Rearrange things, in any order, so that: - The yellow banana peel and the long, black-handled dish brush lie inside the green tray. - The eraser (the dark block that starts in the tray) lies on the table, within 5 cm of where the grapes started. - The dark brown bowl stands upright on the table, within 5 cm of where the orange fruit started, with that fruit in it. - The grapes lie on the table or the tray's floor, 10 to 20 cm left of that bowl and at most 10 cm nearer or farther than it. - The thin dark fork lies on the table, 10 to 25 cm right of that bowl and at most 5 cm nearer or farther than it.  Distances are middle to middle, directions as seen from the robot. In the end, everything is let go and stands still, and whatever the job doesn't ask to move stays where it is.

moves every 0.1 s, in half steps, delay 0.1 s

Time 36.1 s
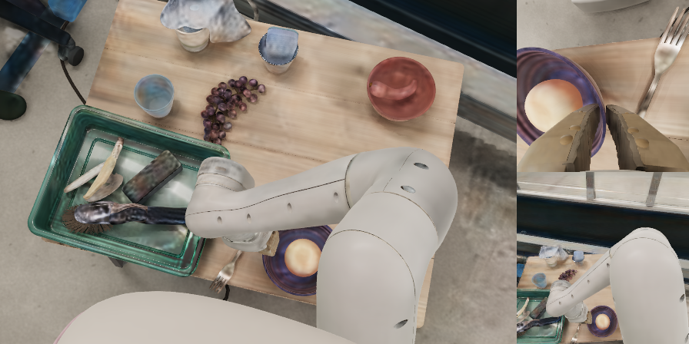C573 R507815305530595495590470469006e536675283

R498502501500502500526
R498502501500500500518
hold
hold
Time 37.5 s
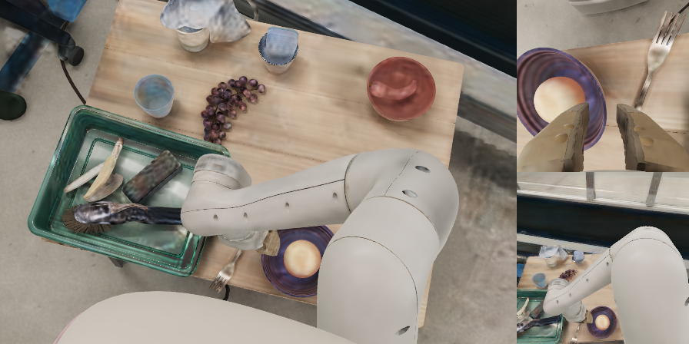C573 R504811306528596497589473464031e536672280

R460456491544522520505
R457462488544520516505
R465490487528510510500
R474516491514502504500
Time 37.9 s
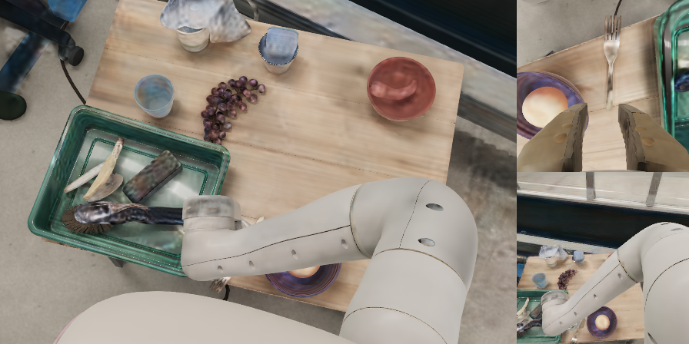C573 R494804305516596522584499445035e538664267

R489516493
R496506493
hold
hold
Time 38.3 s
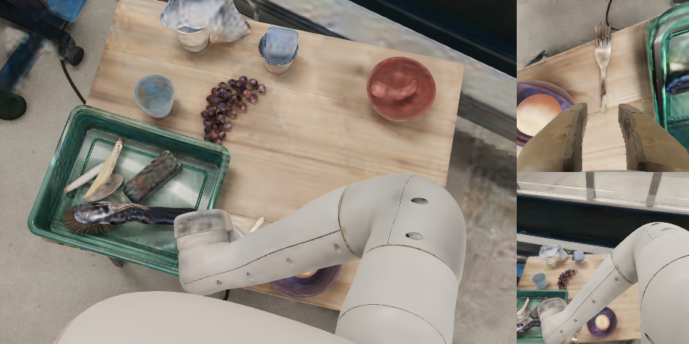C573 R492805304515595526583502445035e536664269

R501520498
R501538498
R501560496
R503572497
R502570493
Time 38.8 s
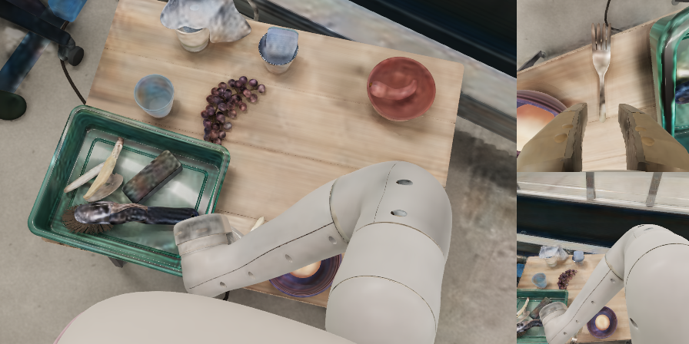C573 R492814305515595527583503445035e534669276

R502562493
R503542495
R505528496
R504512499499500498464
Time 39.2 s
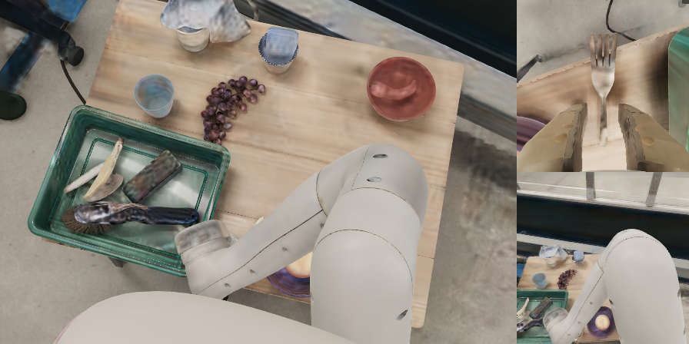C573 R492825304515595526584502445035e531676285

R502504499498500499464
R502500499500500500479
R500500500500500500493
R500500500500500500493
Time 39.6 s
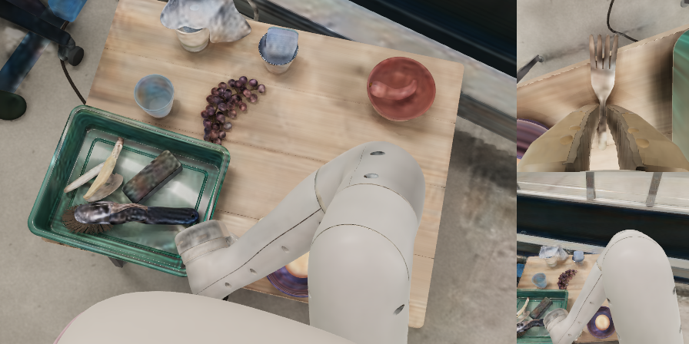C573 R492826304515595526584501445007e531677286

R502500499500500500493
R500490500
R500480500
R501462502
R501452502
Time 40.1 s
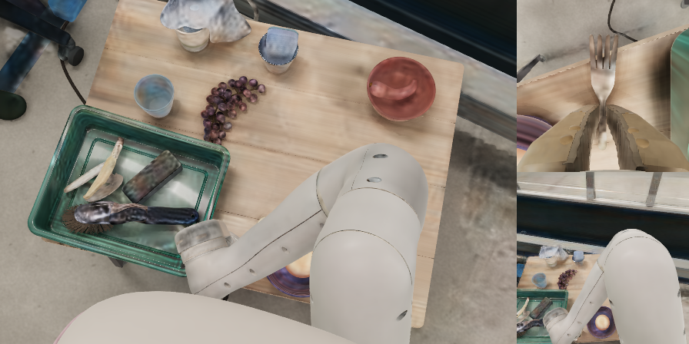C573 R492823303516595525584501446007e531675284

R497454505
R497460505
R499478502
R499492504
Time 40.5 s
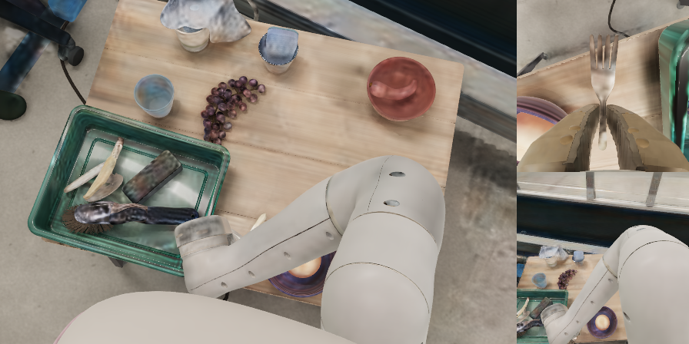C573 R492815303516595526584501446007e534669277

hold
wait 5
R502476499
R504452499
R532432497502506501493
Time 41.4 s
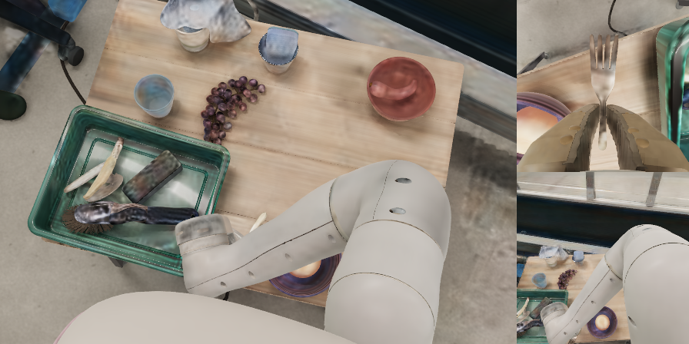C573 R493812303516595525584501446007e536667272

R562424492502508501493
R593432489502520499493
R608444485502530499493
R618456482502532499493
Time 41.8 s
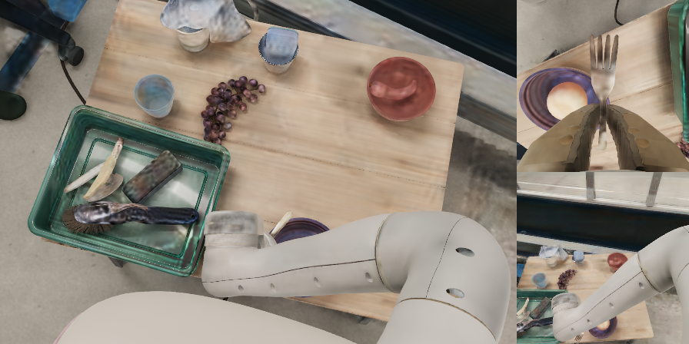C573 R506798301517596524578501438007e544658252

R621462479502534499493
R621468479500534500493
R623470478500534500493
R621470479502534499493
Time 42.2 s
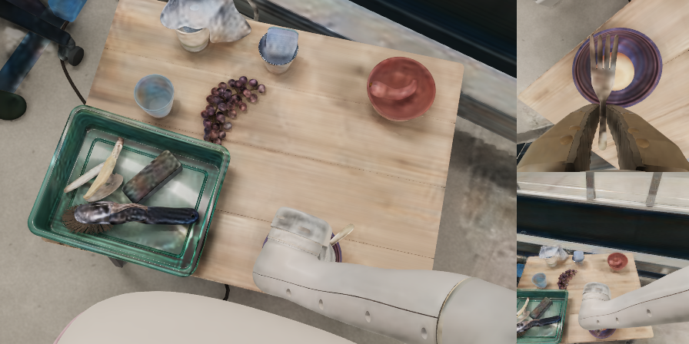C573 R531790295523596519562501421007e551654231

R619472479502534499493
R615500479500534500493
R611528480500534500493
R573576485500528500493
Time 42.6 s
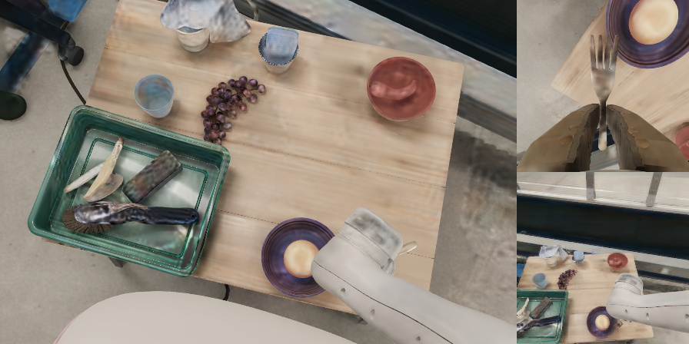C573 R555788290527595514541501409007e554653221

R536608489500524500493
R509626489496510501493
R500626492
R495608491
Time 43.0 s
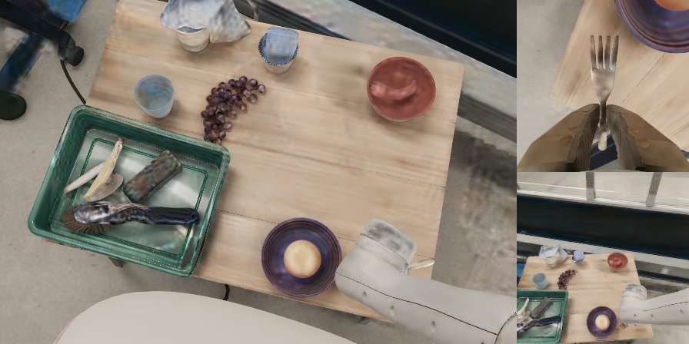C573 R562809290529595512528503404007e560660235

R497590488
R498556492
R498530492
R499514496
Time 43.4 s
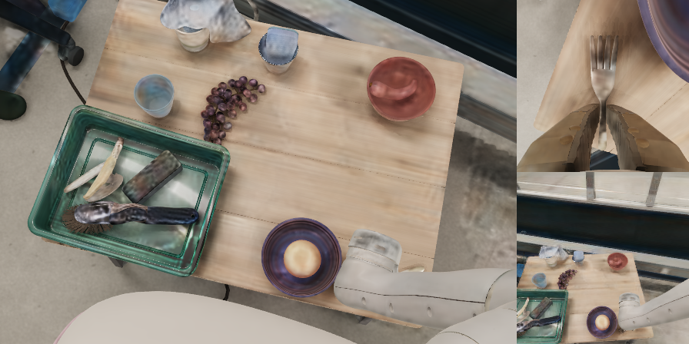C573 R562823289529595510529502404007e564669250

R499510498
R498506499498500501519
R498502499498500501519
R498502501500500500514
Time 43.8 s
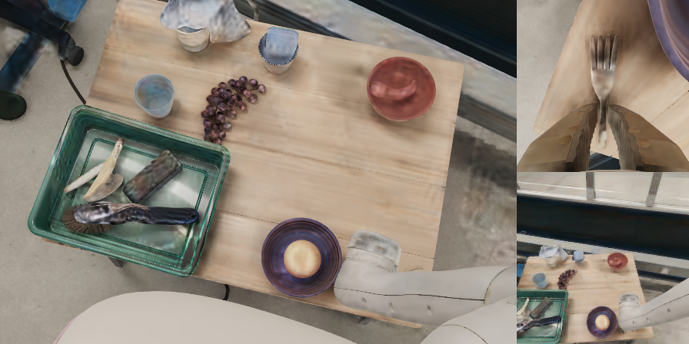C573 R562825288529595510529501404017e564670251

hold
hold
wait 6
R500476500
R500454500
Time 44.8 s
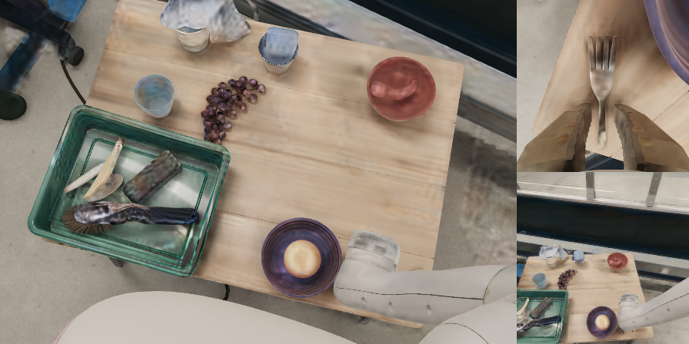C573 R562824288529595510529501404025e564669250

R487424519
R474408531
R448418563503488503500
R430434579502478506500
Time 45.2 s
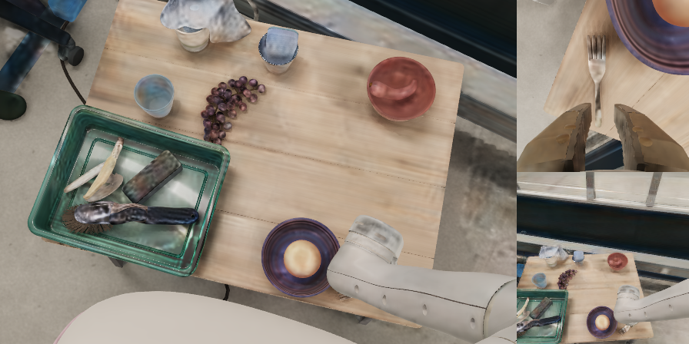C573 R558810292528596509530500405025e560662243

R417454587500470506500
R414468590498464507500
R412482589497464509509
R413488588497464509509
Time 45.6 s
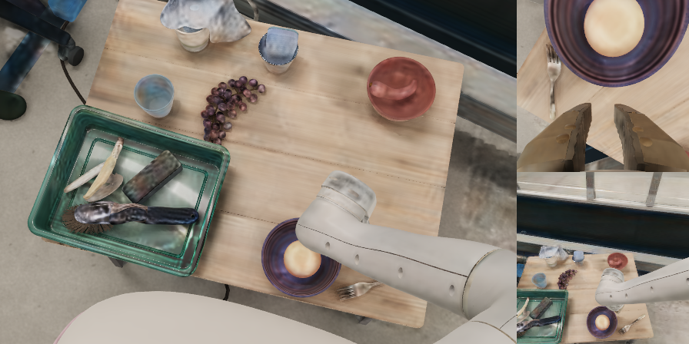C573 R541802310521597513552501415027e556661248

R415494586496464507520
R413498586493464506516
R411500587493462506526
R412502589493462506519
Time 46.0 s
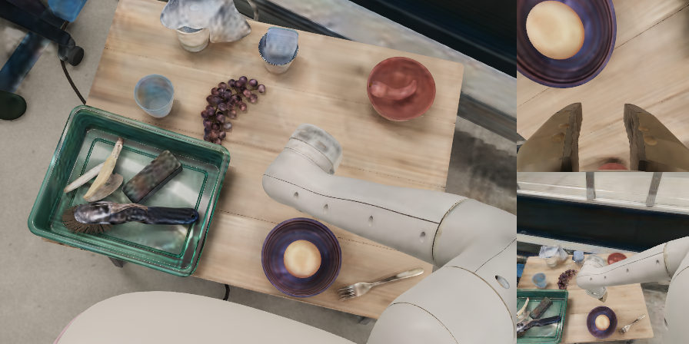C573 R524801329512598514574501433052e551666262

R413502586493464506522
R411504587492464507514
R413506586491464505509
R413508586493464504500
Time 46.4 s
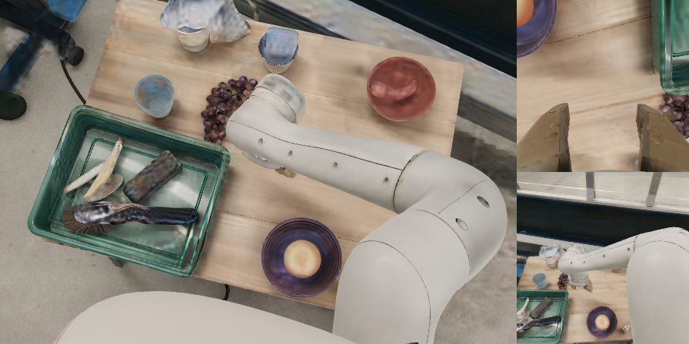C573 R506801347504599511590501457079e543674279

R411512587493464504500
R413514586490464503500
R419524578494474502500
R423532573496486501500
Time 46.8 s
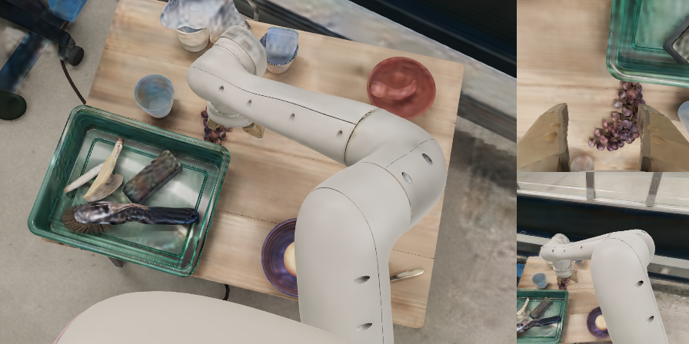C573 R488803366500600506598501483080e531685295

R455540545498494501500
R477546521
R498526509
R499506504
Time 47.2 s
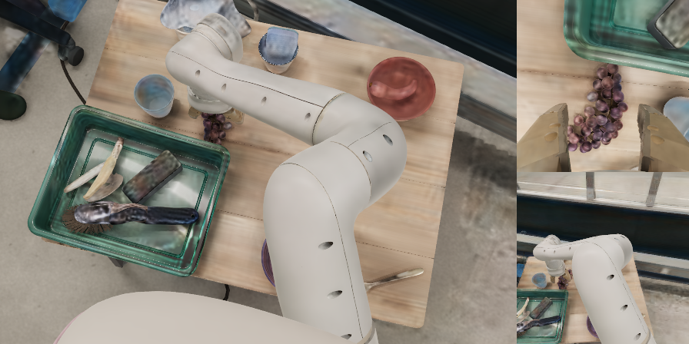C573 R479811373499600504599501487080e523693304

R499496504
R499496504
hold
hold
